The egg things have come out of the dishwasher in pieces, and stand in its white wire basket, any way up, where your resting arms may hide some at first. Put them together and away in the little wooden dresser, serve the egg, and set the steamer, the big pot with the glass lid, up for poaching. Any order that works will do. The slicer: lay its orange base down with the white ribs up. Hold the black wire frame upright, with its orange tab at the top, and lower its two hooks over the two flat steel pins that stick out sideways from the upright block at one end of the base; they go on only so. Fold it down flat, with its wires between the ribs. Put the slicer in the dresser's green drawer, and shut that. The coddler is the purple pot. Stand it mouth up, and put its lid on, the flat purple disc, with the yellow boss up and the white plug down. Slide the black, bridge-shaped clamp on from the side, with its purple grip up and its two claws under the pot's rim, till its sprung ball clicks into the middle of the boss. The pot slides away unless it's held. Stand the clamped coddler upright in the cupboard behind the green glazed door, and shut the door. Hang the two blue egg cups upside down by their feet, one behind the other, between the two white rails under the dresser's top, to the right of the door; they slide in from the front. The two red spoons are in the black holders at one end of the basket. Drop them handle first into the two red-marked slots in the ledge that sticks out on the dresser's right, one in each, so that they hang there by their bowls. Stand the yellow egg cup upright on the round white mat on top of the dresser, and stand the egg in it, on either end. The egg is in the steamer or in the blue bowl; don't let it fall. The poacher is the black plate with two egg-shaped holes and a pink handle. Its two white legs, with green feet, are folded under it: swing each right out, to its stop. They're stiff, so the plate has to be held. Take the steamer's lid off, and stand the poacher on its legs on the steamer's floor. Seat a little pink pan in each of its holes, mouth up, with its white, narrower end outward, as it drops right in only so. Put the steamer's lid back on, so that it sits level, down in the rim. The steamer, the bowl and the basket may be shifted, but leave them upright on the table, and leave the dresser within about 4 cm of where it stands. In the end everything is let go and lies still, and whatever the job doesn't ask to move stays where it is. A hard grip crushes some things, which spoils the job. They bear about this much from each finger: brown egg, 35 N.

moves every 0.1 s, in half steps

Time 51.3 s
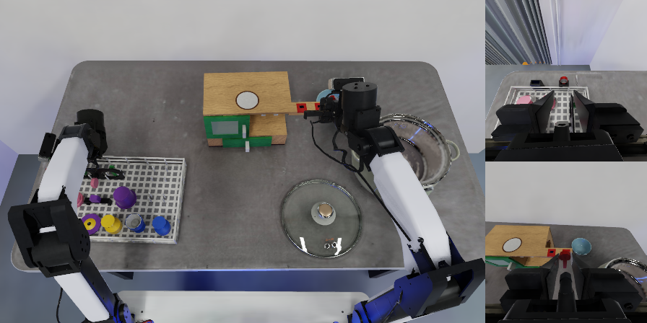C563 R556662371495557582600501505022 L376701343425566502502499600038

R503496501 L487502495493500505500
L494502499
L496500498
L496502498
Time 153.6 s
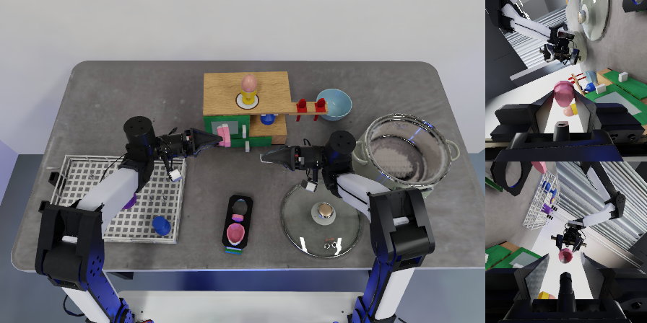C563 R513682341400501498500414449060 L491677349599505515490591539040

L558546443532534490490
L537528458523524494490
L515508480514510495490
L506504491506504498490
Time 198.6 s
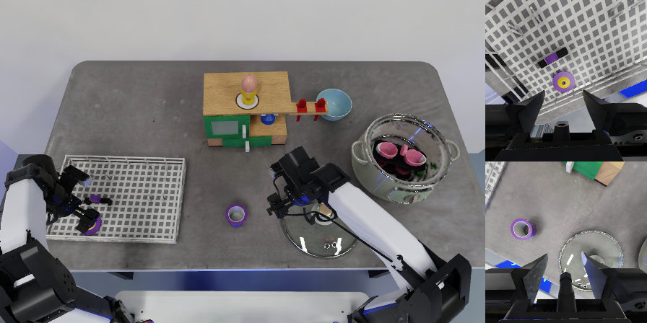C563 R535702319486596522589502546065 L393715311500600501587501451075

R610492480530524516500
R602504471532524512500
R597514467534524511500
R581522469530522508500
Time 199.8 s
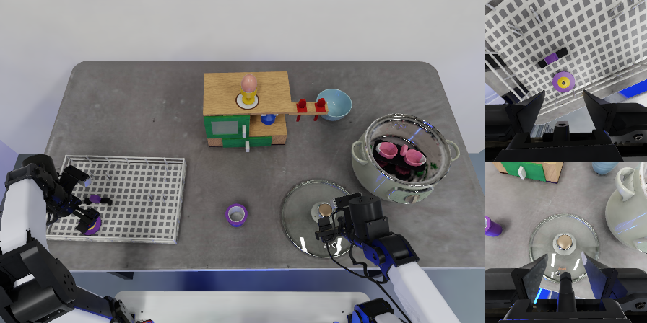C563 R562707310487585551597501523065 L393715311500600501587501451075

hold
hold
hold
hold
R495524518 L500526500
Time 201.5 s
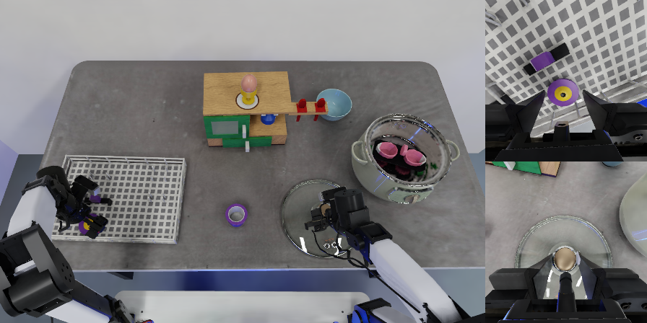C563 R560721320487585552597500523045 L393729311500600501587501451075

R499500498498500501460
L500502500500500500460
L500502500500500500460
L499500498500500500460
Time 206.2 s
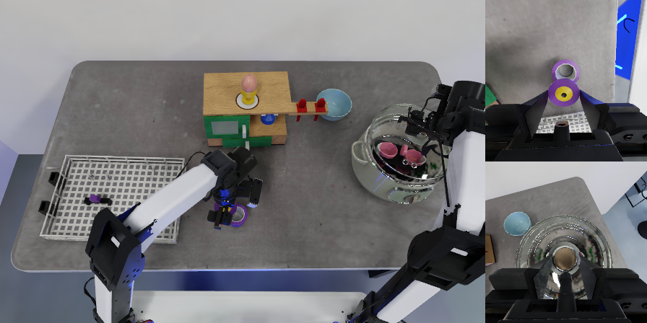C563 R618679360517585550594501466045 L490713319501600501478501402061

R500522500506500498490 L534508489
R500530500 L540512484
R501528502506500498490 L536514485
R502522503 L520516494
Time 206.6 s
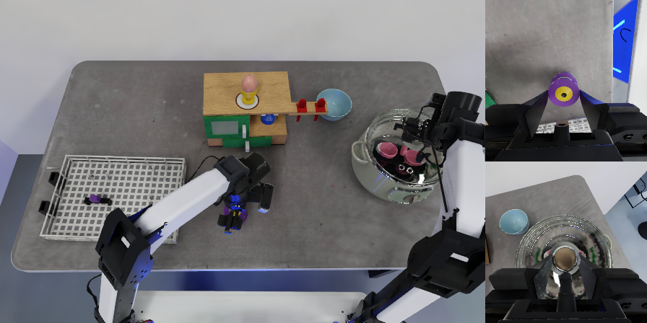C563 R618684359518584552594501466045 L497715316501600501477502403061

R501518504 L509518499
R501514504 L499520503
R501512504 L498522501
R499512503 L498520501
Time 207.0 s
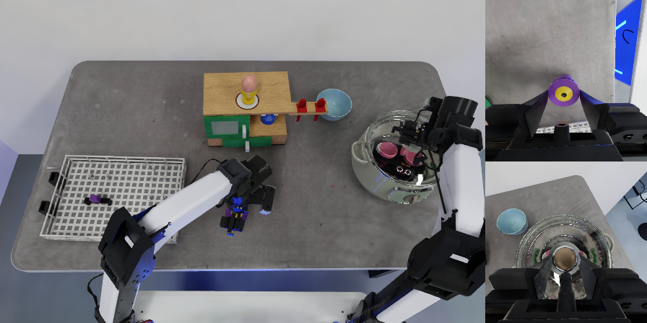C563 R618687359519583553594501466045 L498717316501600501477502403061

R498512501 L498518501
R500514500 L498512501
R500516500 L498508501
R500516500 L497506499500496500514
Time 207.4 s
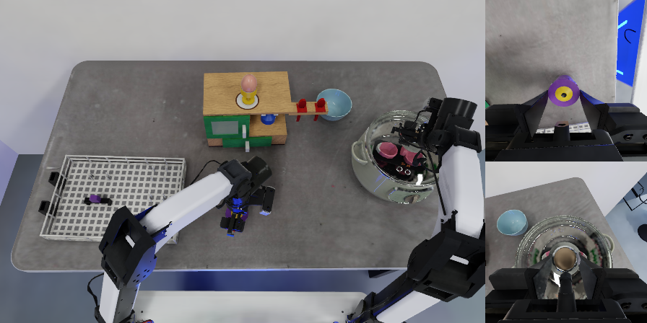C563 R619687359519582554594501466045 L498718316501600502477502403062

R500514500 L497506499500496500514
R499514498 L498504501500498500512
R499514498
R499514498
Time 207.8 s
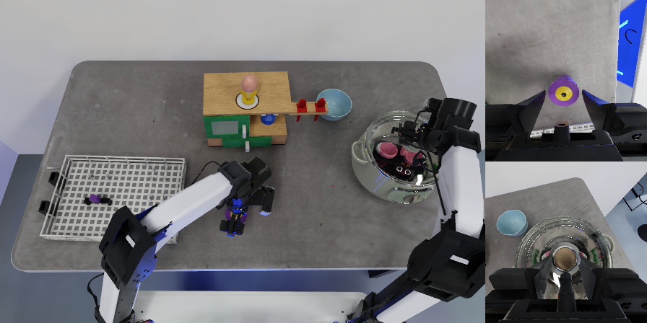C563 R619687360519582554594501466045 L498719316501600501478502402074

R499512498
R499512498
R498510497 L499474503500496500500
R497506495 L500446507502492499500
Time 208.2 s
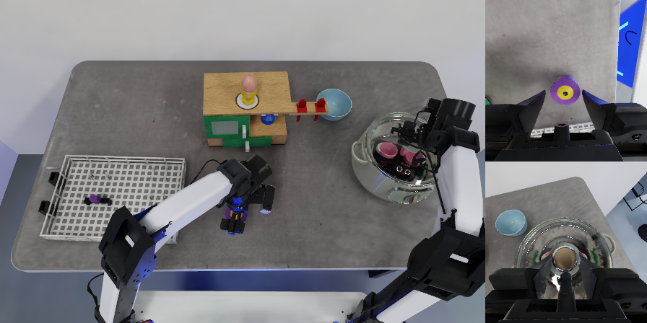C563 R619688360519582554594501466046 L499716317502600502479503402074

R497504495 L505444533511466498463
R497504495 L510456556517442496463
R497504495 L513468576522424492476
R497504495 L513476579522418490494
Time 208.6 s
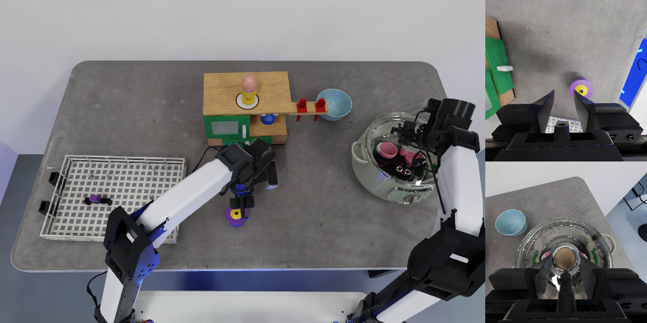C563 R619688360519582554594501466045 L501707328503599515515514402038

R498502497 L513474579524416486500
R498504497 L514470580525414480500
R498504497 L510468581526414477500
R498502497 L507468580526414475500
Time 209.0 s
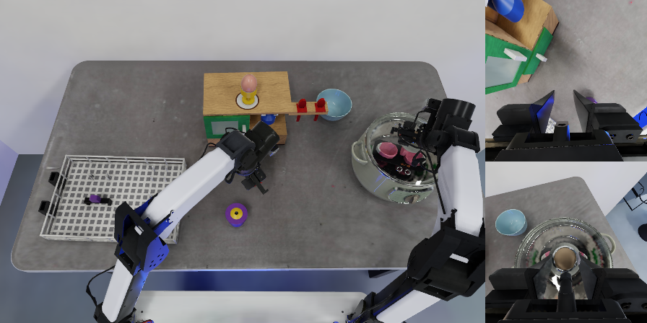C563 R619688360519582554594501466045 L503701343503595532563523426037

R498502497 L503466578526416470500
R498502497 L502464577526416467500
L497462577528416464500
L496462576528418464500
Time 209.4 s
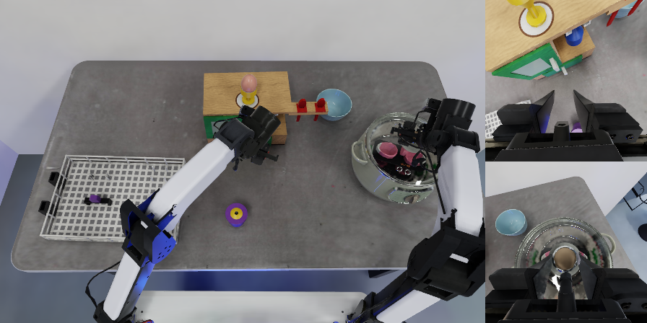C563 R619688360519582554594501466045 L504694357501587549595515471037

L494466562525430466500
L492474549520442469500
L496486529512466482500
L497496517507484493500
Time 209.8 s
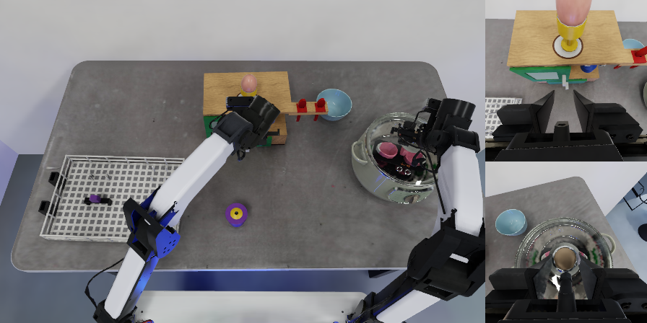C563 R619688360519582554594501466045 L503689364499582558600500501037

L497502507503494501500
L498502504
L498500504
L498504504
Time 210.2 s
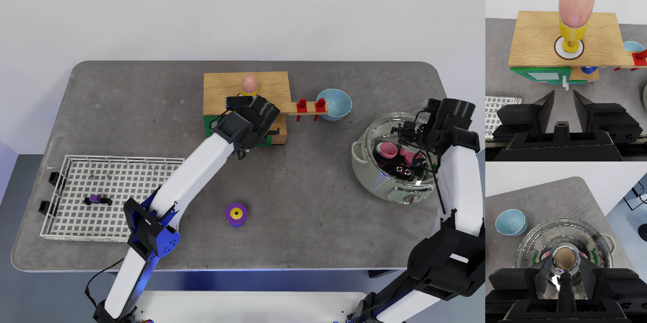C563 R619688360519582554594501466045 L503689365499581558600500503037

L499504503
hold
hold
hold
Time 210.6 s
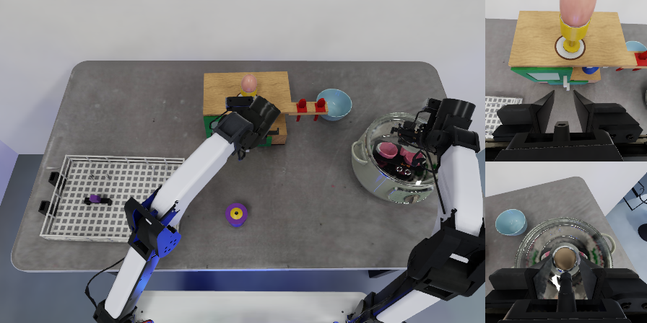C563 R619688360519582554594501466045 L503690365498581558600500503037

hold
R499502498498500501519 L501522516
R499502498498500501519 L503544532
R499502498500500500517 L501560543500498500500
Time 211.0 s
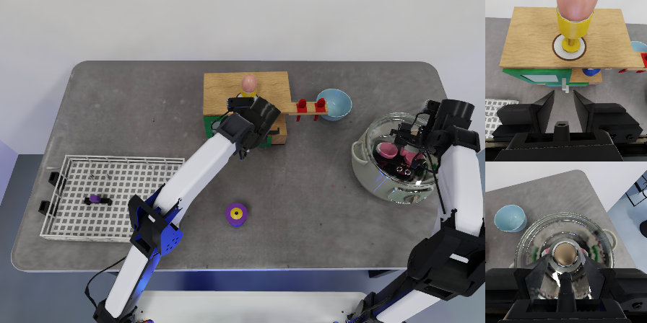C563 R618689358518584551594501466062 L503695368497581559600500504037

R505494511505500497500 L500560546
R498464494505500497500 L501540533
R492436474 L501524523
R487422460 L502508511
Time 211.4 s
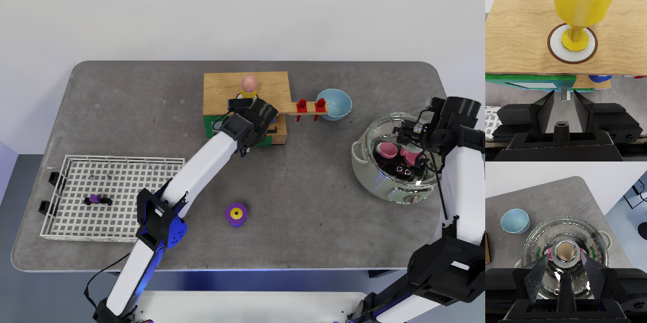C563 R617681356518582554594501466063 L503702374496581559600501505037

R488426457 L502504503
R492464471 L501502502499502498464
R498490487 L500500500499502498464
R503504498 L500498500499502498478
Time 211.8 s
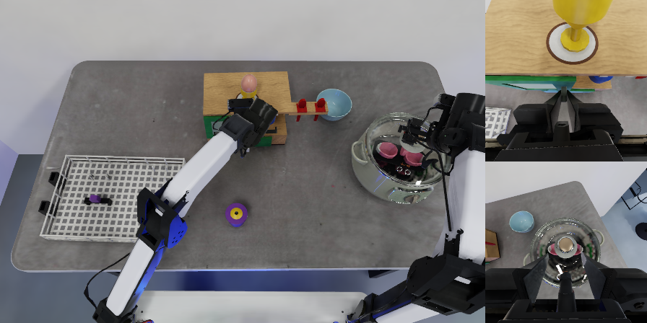C563 R615674351518582554594502466063 L503703374496581559600501505010

R504502499 L501498502498502497491
R503502501 L500500500498500497491
L500500500499500498491
L496500476497524499491
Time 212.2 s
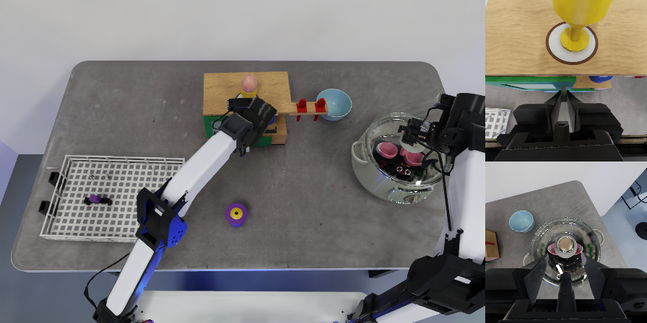C563 R615674351518583553594502465063 L503703374499581558600500502010

L492500452493548500491
L483500436489566502491
L474502430488574504491
L463502433489576505491
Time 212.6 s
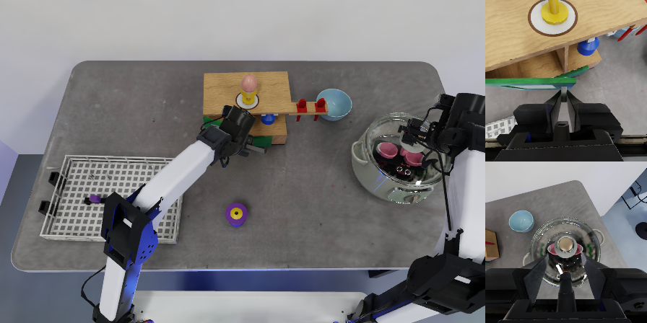C563 R615674351518583553594501466063 L500703363520584551593500463010

L456502436488578508491
L448502441490578510491
L441502446491578511491
L433502456494578512491
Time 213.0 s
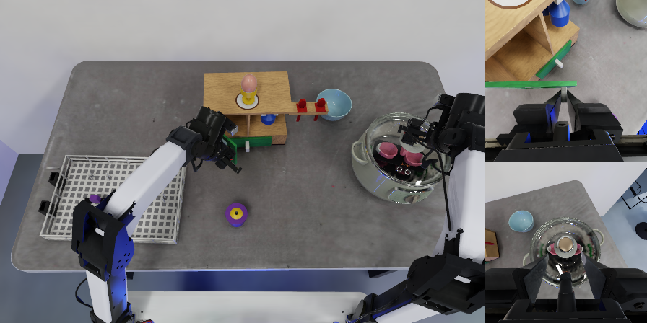C563 R615674351518583553594501466063 L491703353536588531565500424010

L430502461495578513491
L425504472497578514491
L420504480499578516491
L418504491500578514491
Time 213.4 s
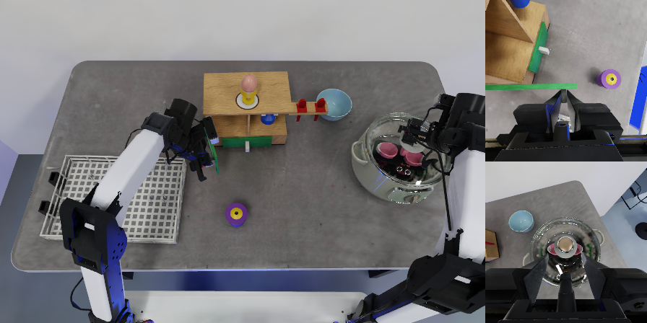C563 R615674351518583553594501466063 L478703348541591509523500403010

L418504498501580516491
L421504508504578517491
L424504516506576515491
L439504520506562513491
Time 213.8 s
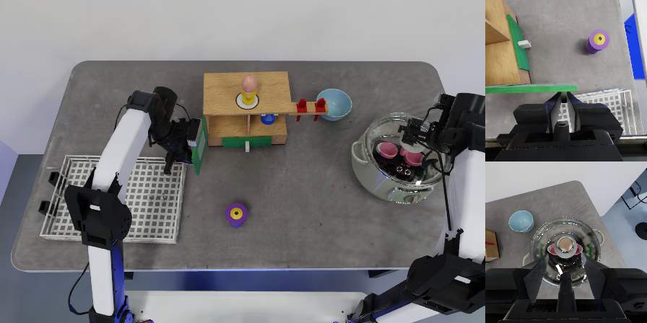C563 R615674351518583553594501466063 L465703349535593492478500402010

L452504518508548512491
L472504512506528508491
L487504506503514505492
L491504504503506505523
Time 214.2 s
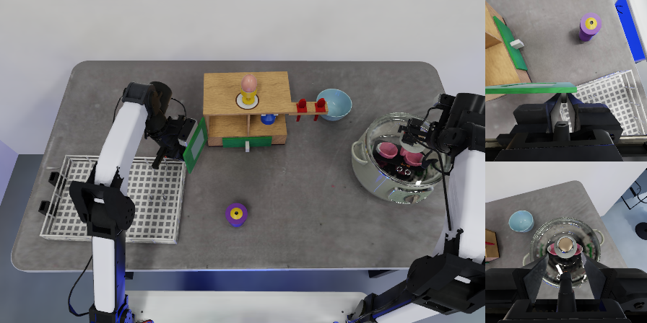C563 R615674351518583553594501466063 L461703351532594489464501407012

L492504503503504505523
L497502499501504502518
L500498490
L502498492
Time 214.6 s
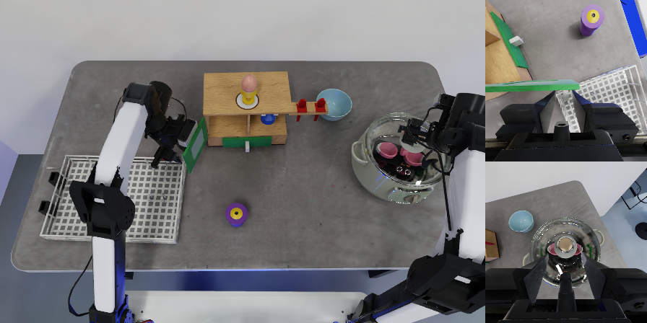C563 R615674351518583553594501466063 L460704352530595490462502407032

L501498494
L502498496
L482490498503500498500
L460480501508500497500
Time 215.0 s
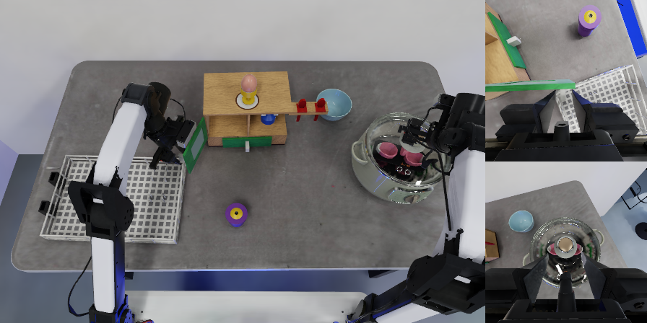C563 R615674351518583553594501466063 L458703351530595490462502407032

L452476504512500496500
L460478506513500498500
L483488504509502499500
L495496503
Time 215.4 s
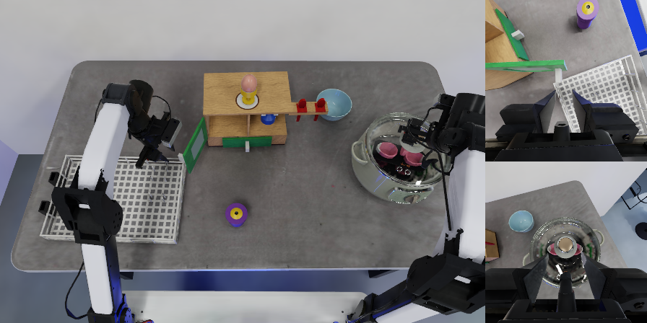C563 R615674351518583553594501466063 L451700352531595495462508408032

hold
hold
L499496503
L499496503
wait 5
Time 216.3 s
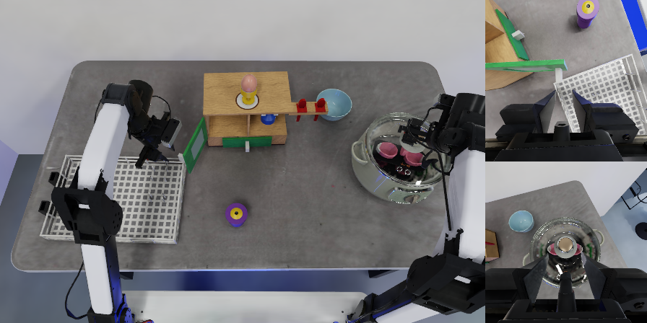C563 R615674351518583553594501466063 L451700352531595496462508408032

hold
R457512476493476500507 L477504509504480495511
R413522455487450502507 L452508518506460491511
R381534451482428505500 L417512528511436485506
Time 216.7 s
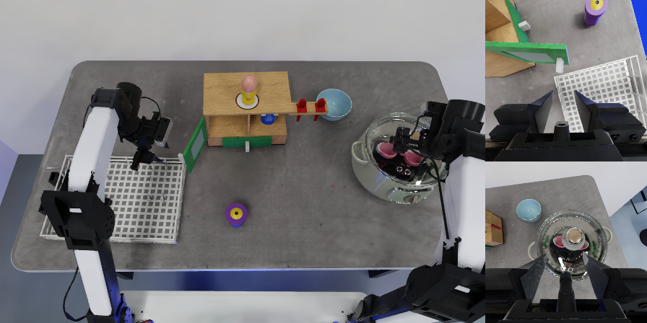C563 R606677347509585552599500483069 L445701353535594503478512403042

R372542459481418508500 L400518528515422480500
R374556480481414511500 L392518519517416476500
R377560497482410512500 L393516510521416474500
R379562504487410516500 L399516494522420472500
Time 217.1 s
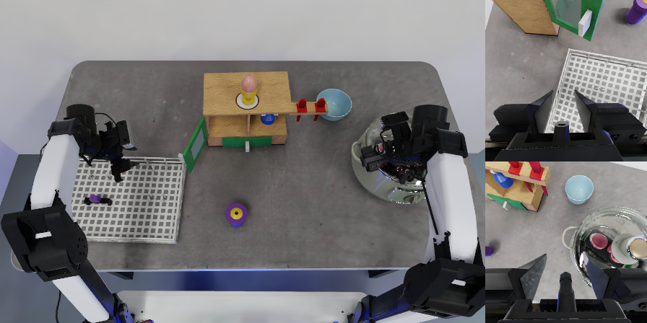C563 R583687345479590538593507536069 L424705353539587532531520407042

R378558499491412518500 L399514484522422472500
R376548493494414523500 L406514470524424471500
R377546487495414525500 L411514459526426470500
R379542476499418530500 L422514447527430469500
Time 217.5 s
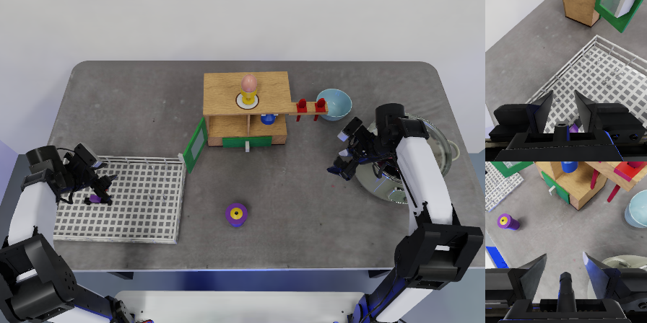C563 R561698345453587515560518578069 L407710343531574559574521436042

R381538472501422533500 L428512438527434469500
R382532467503426537500 L443512428530438470500
R386530462503428539500 L454512422531440471500
R390526457505434543500 L470512421532446473500
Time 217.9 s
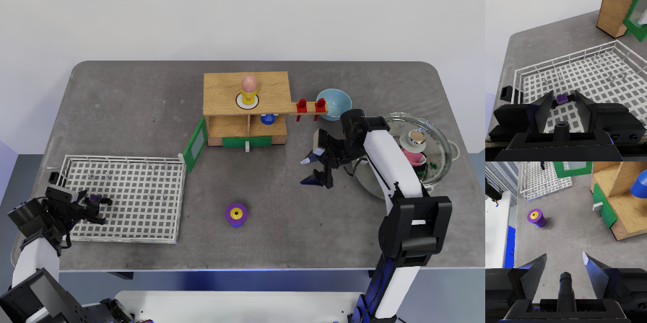C563 R540706340435575491514523596069 L397715327515558580596511474042

R393524454505438545500 L477510421531448474500
R398520451506442547500 L487504443525462480500
R403518450504446548500 L492498464519476489500
R405528447505452550500 L495494486512488496500
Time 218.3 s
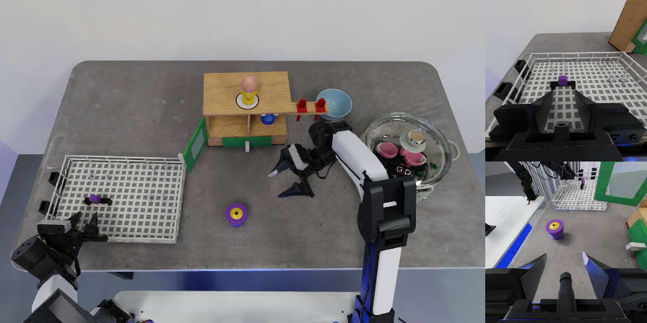C563 R521712333425558468472516595069 L396717316503546589600501496042

R410542443505458553500 L496494498506494501500
R423558441505466550500 L495494503
R436566442505474545500 L497496502
R463538464500486529500 L497496502
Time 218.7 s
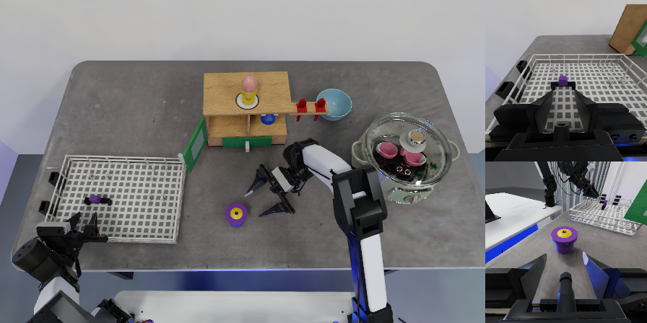C563 R508724322421539452449501586069 L396716316502545589600501497042

R485508486497496514500 L496498501
R499488498495502506500 L496500501
R499490496493502505500
R501492494492502503500
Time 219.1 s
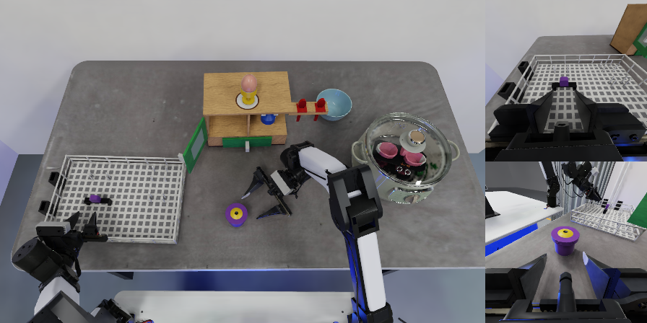C563 R506724322420536452447497585069 L396716316501545590600502498042

R501492494491504501500
R501496494493502500500
hold
hold
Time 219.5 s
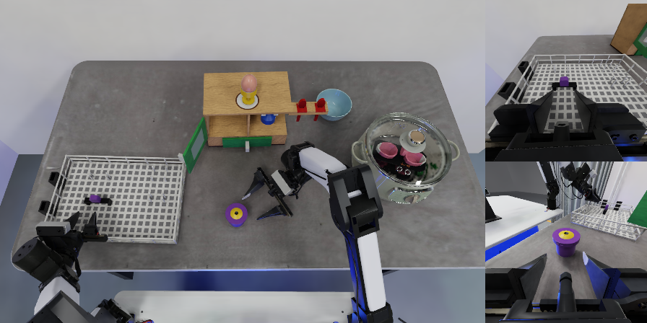C563 R507724321420535451448500586069 L395716316501545589600502498042

hold
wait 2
R479508490 L501512523
R459518480 L503524547
R446522474 L500526560
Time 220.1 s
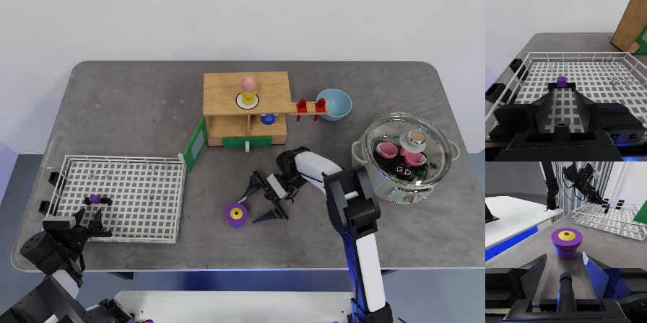C563 R502726319420534451448501585069 L397720321503546589600501497042

R444520475 L495520564
R461512486 L492512549
R477506494 L493506532
R489500502 L496500515
